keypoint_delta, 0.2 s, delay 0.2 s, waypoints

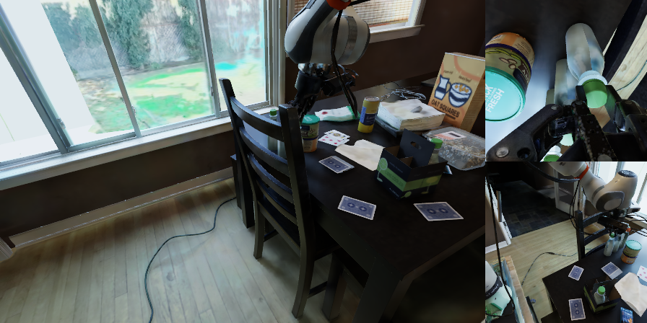R 154 321 720, -19 97 15, -70 -3 -71, 25. Camera 485, -4 54 84, 100 7 0

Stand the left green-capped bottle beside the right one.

R500502497522498531482502486
